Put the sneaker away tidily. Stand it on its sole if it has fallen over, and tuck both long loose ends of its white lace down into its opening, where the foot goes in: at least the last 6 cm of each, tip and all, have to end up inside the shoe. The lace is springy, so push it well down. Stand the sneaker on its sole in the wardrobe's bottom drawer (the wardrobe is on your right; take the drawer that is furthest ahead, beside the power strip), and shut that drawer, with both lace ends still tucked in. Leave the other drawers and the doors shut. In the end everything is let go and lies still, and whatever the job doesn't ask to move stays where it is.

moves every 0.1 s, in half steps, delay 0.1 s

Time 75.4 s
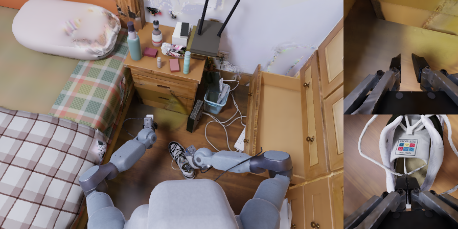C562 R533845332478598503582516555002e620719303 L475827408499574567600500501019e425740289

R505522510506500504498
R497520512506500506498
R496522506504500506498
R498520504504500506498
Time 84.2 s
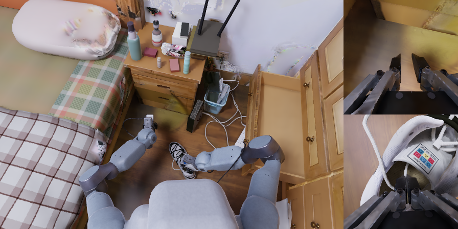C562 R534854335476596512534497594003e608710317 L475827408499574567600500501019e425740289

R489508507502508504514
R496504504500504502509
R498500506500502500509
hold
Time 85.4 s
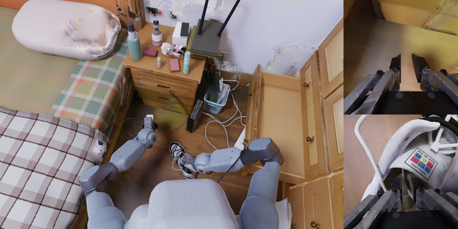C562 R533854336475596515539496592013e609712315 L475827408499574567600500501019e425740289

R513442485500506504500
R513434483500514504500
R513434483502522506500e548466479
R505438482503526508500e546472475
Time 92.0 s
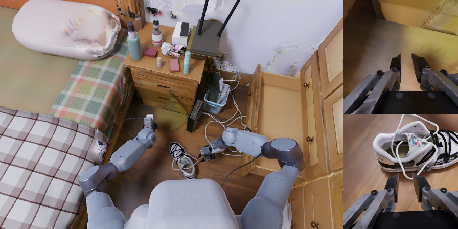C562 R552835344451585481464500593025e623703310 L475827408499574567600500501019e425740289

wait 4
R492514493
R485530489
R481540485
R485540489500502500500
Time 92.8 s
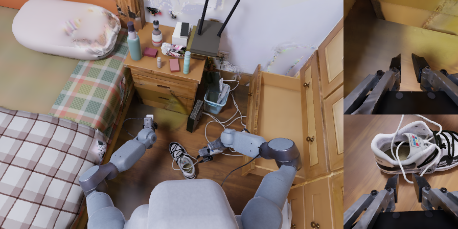C562 R550838342451585481464500593025e621705310 L475827408499574567600500501019e425740289

R490526493
R496514496
R500504502502500500475
R500502500500500500475
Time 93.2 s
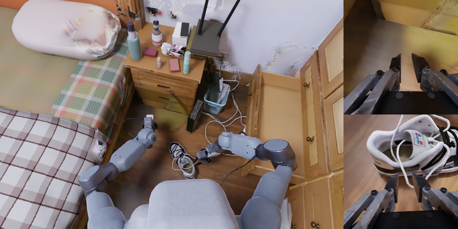C562 R548843341450585481464500593020e619708311 L475827408499574567600500501019e425740289

R500500500500500500485
hold
hold
hold
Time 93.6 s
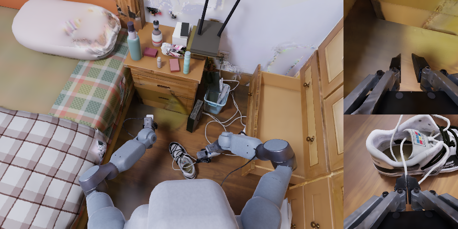C562 R548843341451585481464500593003e619708311 L475827408499574567600500501019e425740289

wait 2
R498498498500502496498
R498496498503504490498
R496490498505508480498
R494486496506510472498
R487480489506510470498
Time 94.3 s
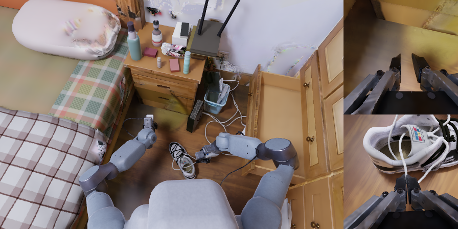C562 R549843341460591486469501595003e620705311 L475827408499574567600500501019e425740289

R485480489508510470498e495486508
R479486484506516476498e496500504
R473488482503522482498
R473496478499528490498
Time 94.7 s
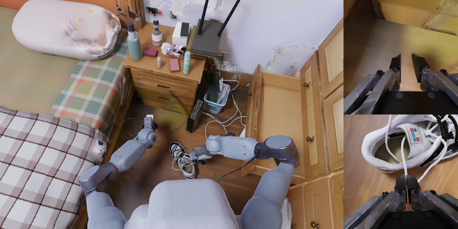C562 R547840340478597494481502598003e619703312 L475827408499574567600500501019e425740289

R472500476498532496498
R475506478498536498498
R477506478498536498498
R479512484498536502498e503522486
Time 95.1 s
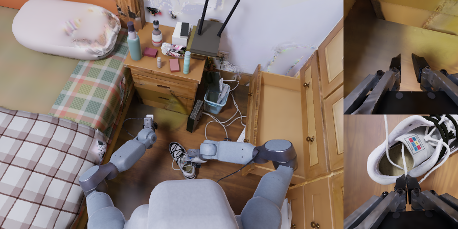C562 R542840336482598498506503600003e620708310 L475827408499574567600500501019e425740289

R479516486500536506498e503520488
R486522493500534506498
R485524489497534508498
R488524495501536508498
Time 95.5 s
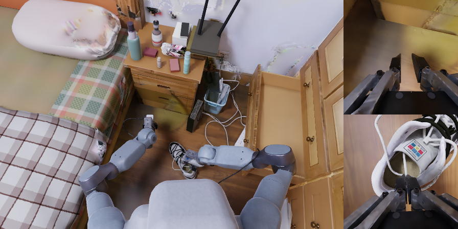C562 R538844334478597503531504595003e620713307 L475827408499574567600500501019e425740289

R488524497501536510498e503520482
R484524499503534512498e501514488
R489524507509530511498
R494516502506518506498
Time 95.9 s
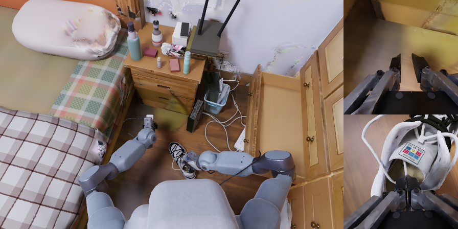C562 R535848335472595512554505584003e622718302 L475827408499574567600500501019e425740289

R496514500504516504498
R491512509506518506498e496510496
R494516504505518508498e496510496
R496512502506512504498
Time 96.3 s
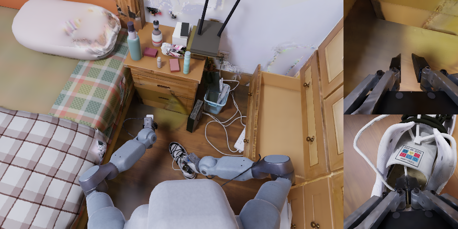C562 R533851336470593520564504577003e622722299 L475827408499574567600500501019e425740289

R496512502504512504498
R492512501504514506498
R494512504504514506498
R496510500502508504498
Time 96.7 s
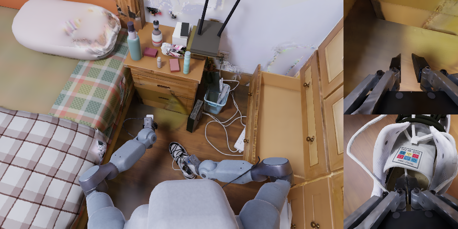C562 R532853337468591527571504571003e621724298 L475827408499574567600500501019e425740289

R498504500
R502504498
R502502498
R502502498
R502502498
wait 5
R506498494498496496498
R513494491496494494498
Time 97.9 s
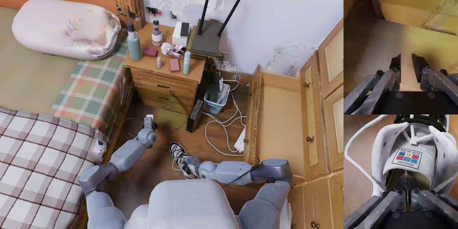C562 R532854337468591528572504569003e621725297 L475827408499574567600500501019e425740289

R515490491496492494514
R515490491498490494505
R510492497500494496506
R506496500
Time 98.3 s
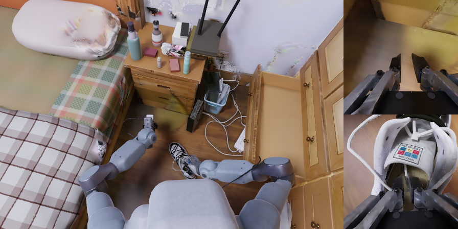C562 R534852335470592524569503573008e622723298 L475827408499574567600500501019e425740289

R502496500500498498505
R502494500
R502482498
R502470496
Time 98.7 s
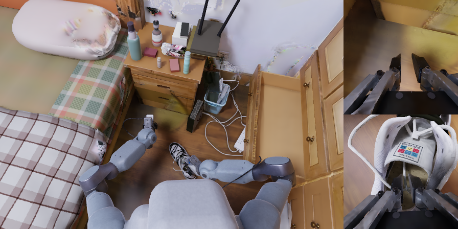C562 R535852335471593524568502573012e623722298 L475827408499574567600500501019e425740289

R502456494502502500500
R501446492502504502500e524470500
R501442492504514502500e525476492
R500442494506522500500
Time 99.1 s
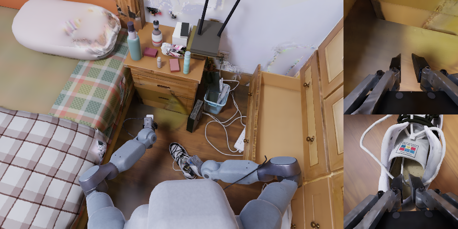C562 R537844333473593525571501571012e627718296 L475827408499574567600500501019e425740289

R497446488508530503500
R497448490510534503500
R499466486508536503507
R497480488510536505507
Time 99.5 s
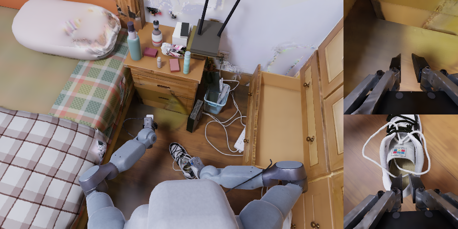C562 R540835332481591536585497553013e630719292 L475827408499574567600500501019e425740289

R499492488510534505510
R497496486510534505506
R499496488510536505508
R499498486510536505506e484546467
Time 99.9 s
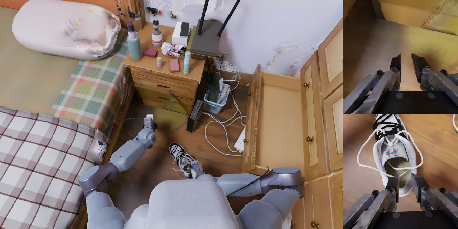C562 R541834330490588547596496528024e629725287 L475827408499574567600500501019e425740289

R501498488510536505509e480548465
R501498486510536505506
R503498490512536503509
R503498490512536503506
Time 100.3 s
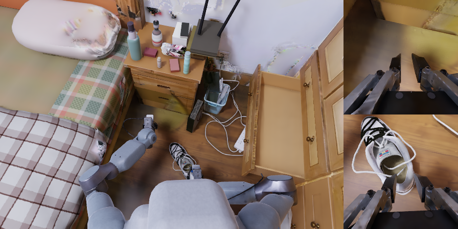C562 R543833327502584554600497502033e625734281 L475827408499574567600500501019e425740289

R503500492508530505506
R504500494508526505500
R502498502506516502500e487522479
R496498500e495512486
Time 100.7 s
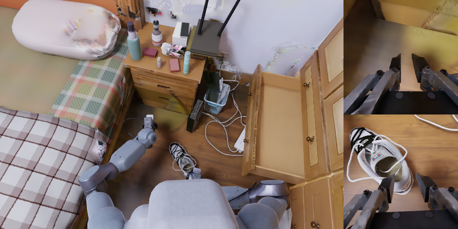C562 R544834325511581557598499482039e620740278 L475827408499574567600500501019e425740289

R498496506
R498496506
R498496506
R498496506
R498496504
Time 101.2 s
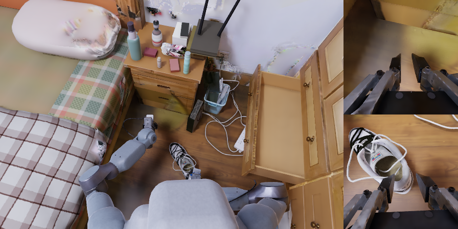C562 R544834325512581557598500480040e620741276 L475827408499574567600500501019e425740289

R498498502
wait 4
R501516508
R503534514
R509550521
R512556523
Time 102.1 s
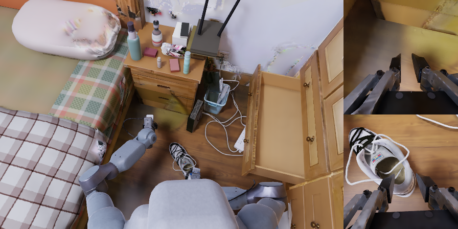C562 R543837327511581558598501481040e619742277 L475827408499574567600500501019e425740289

R513546519e489514487
R513536517e491512485
R506522506498500498466
R506510502498500498466
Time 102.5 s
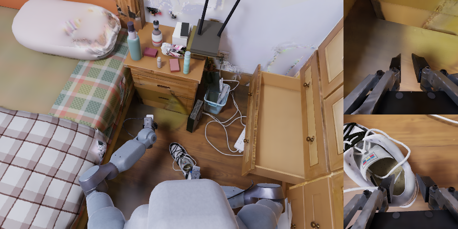C562 R545845332511581558598500480035e617744275 L475827408499574567600500501019e425740289

R502506496500500500471
R500504496500500500480
R500504496500500500481
R500504496498500500481
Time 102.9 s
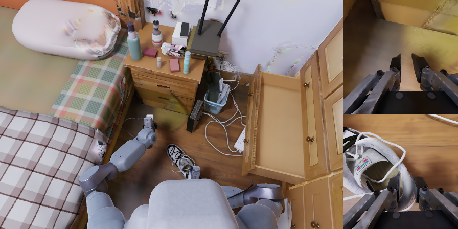C562 R545846332512581558598500480020e617744275 L475827408499574567600500501019e425740289

R500504496
R500504496
R500504496
R500496496
R500488496
R500458498502498502490
R500428504
R497400508512496507490
R495386508515496511490e548472469
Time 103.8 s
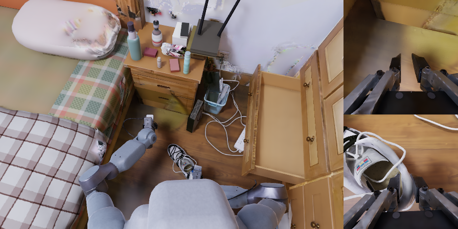C562 R547837331512580559598500481020e621741275 L475827408499574567600500501019e425740289

R502382502517494511490e555468456
R502382498519494513490
R502398500517494513490
R500412502515496511490
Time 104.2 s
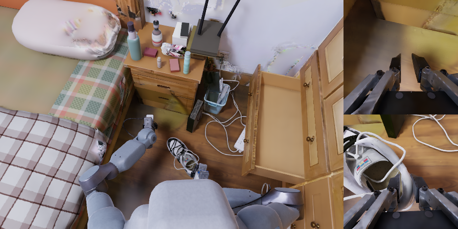C562 R548815331504573568599508485020e631735269 L475827408499574567600500501019e425740289

R496450500508498507490e518486477
R494480500e505500482
R498494502
R498492506
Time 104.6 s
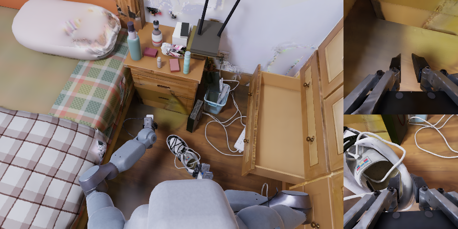C562 R548807331501571571598512487020e634731266 L475827408499574567600500501019e425740289

R498494504
R498494504
R498496502
R498496502
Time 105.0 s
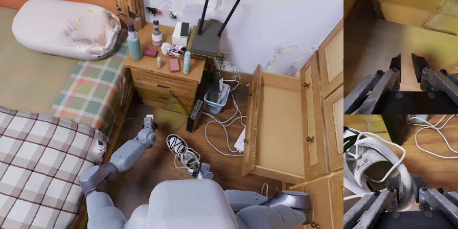C562 R548807331500570571598512487020e635731266 L475827408499574567600500501019e425740289

hold
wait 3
R500498502e500500498
R495492508502500502490e498504496
R489486515502502504490e495508492
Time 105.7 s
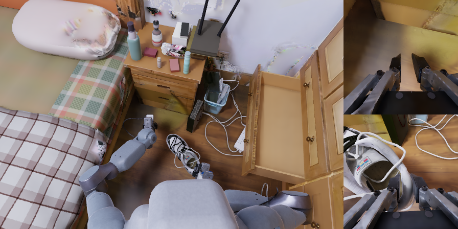C562 R548806332500570572598513487020e634732265 L475827408499574567600500501019e425740289

R484478523504504506490e491514487
R482470529503506508490e489520481
R483464535503506510490e488522475
R485456541505508512490e486522471
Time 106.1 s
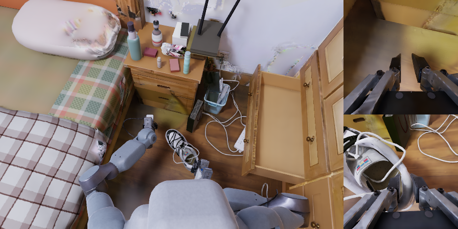C562 R545801337499568573597518484020e633734262 L475827408499574567600500501019e425740289

R493452546505510512490e484526467
R501448548505512512490e481526463
R512444551505514514490e479526456
R525444550505514514490e479526450
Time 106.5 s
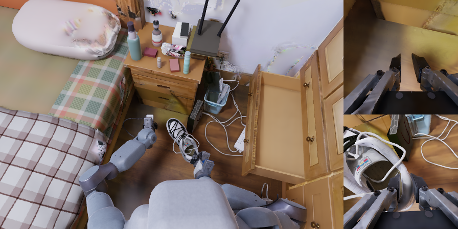C562 R545791346499565576594526478020e629739255 L475827408499574567600500501019e425740289

R543442549507516513490e478524446
R559444546507520511490e474524444
R573446541505522508490e472524442
R588450534506522506490e472520440
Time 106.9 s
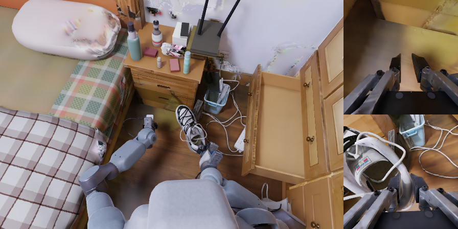C562 R554780356504562579588534468020e625744245 L475827408499574567600500501019e425740289

R604452527506522506490e474514436
R617458514504524504490e473510434
R626462505504524500490e473508434
R629466493504524498490e473504434
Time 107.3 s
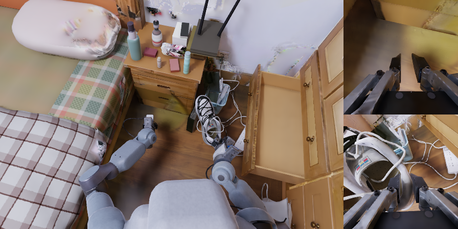C562 R576771361516559579581538456020e619747232 L475827408499574567600500501019e425740289

R634468481502524498490e472500436
R634470469500524496490e472498438
R633470461500522494490e474494440
R624474455498520494490e476492444
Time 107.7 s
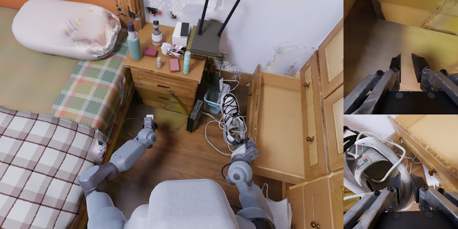C562 R604765357531558576574536443020e614747219 L475827408499574567600500501019e425740289

R614476452499520492490e477492450
R604476451499518492490e479490456
R590478452499514492490e483490459
R575480455498512494490e484490465
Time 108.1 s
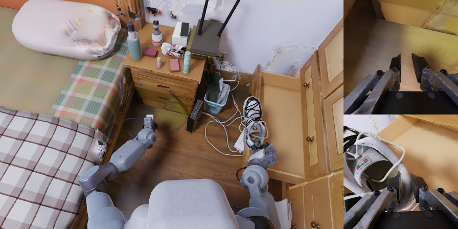C562 R626760347544556570568531433020e609746210 L475827408499574567600500501019e425740289

R557484462498510496490e488492473
R540488473498508496490e493494481
R521492485e497496490
R507498492e498498496
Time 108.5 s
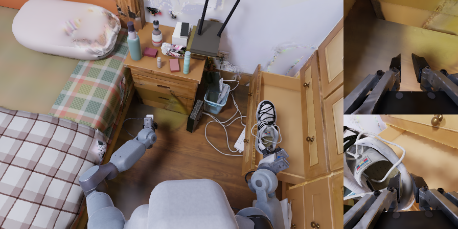C562 R638757340551555566564528428020e607744205 L475827408499574567600500501019e425740289

hold
R496500502
hold
hold
hold
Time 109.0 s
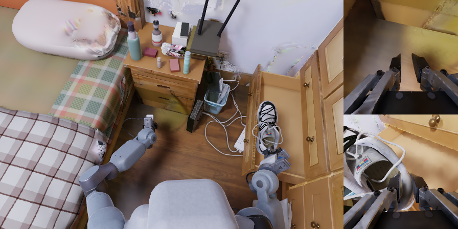C562 R638757340551555566564527428020e607744204 L475827408499574567600500501019e425740289

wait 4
R521506518498500500490
R541510537496502500490
R559514546496504500490e556494556
R561516546496504502490e564484555
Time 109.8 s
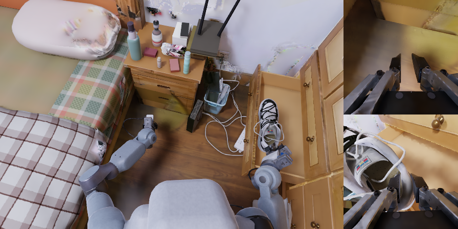C562 R642758345550556565564527428020e610745210 L475827408499574567600500501019e425740289

R563516545494506500490
R561516544494506500490
R557518546494504500490e548482552
R559520546494504502490e553474550
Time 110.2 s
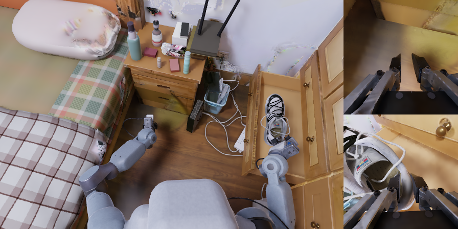C562 R654760354552559562562525425020e620743220 L475827408499574567600500501019e425740289

R540512527
R540512527
R545518537496502500490
R559518544494504500490e538474553
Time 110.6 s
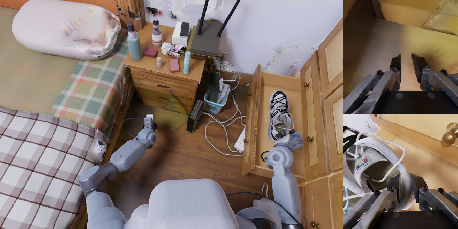C562 R662762362552560560561524424020e627739228 L475827408499574567600500501019e425740289

R555532544492504501490e538472553
R553542538490506501490
R540544529490506501490
R529554520490504501490
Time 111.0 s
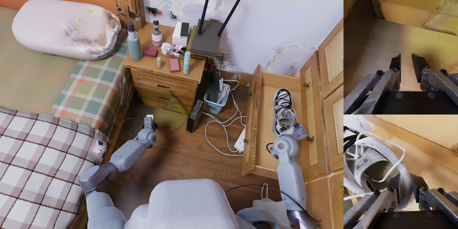C562 R672768370553564556559520421020e633736238 L475827408499574567600500501019e425740289

R523566516488504501490e512490535
R521574510486504501490e510490535
R518572507486504501490
R514576507484504503490
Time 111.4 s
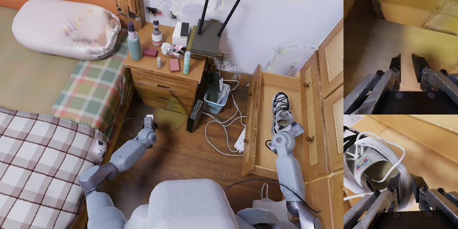C562 R675780374553569550557514419020e634735246 L475827408499574567600500501019e425740289

R512578505484504503490
R510550501490504501490
R506550498490504501490
R506562500486504503490e496500534
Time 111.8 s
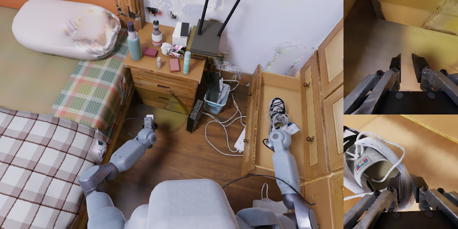C562 R677792375553573542555508417020e632737252 L475827408499574567600500501019e425740289

R504574496484504503490e495500538
R507568492486504501490
R504564494488504501490
R502550496490502501490
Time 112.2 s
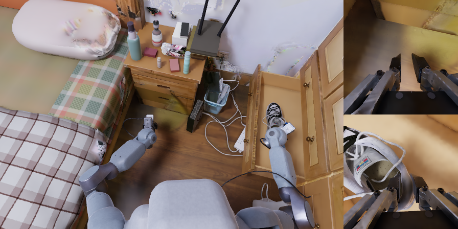C562 R677805375552578535553502415020e631737259 L475827408499574567600500501019e425740289

R504534496494502502490
R506516496496502500521
R502512496498500500521e508490505
R500508496498500500518e510490501
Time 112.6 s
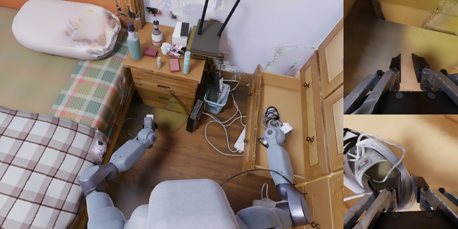C562 R677810376552579532552500415028e629738262 L475827408499574567600500501019e425740289

R501512490496500500506
R501510490
R503510490
R503512490
